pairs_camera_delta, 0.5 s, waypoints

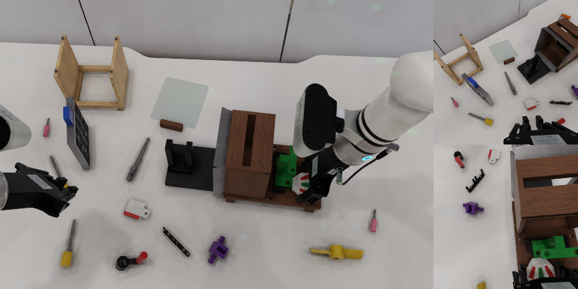R 150 63 784, -28 42 87, 14 -87 47, 54. L -213 61 642, 29 7 95, 79 55 -28, 16. Camera 776, 0 -46 -89

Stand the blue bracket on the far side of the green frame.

R: position x=+22 y=-32 z=-19 rotation rx=+2.9 ry=+8.6 rz=+14.2 grip=-1 | L: position x=+0 y=+0 z=+0 rotation rx=+0.0 ry=+0.0 rz=+0.1 grip=+1
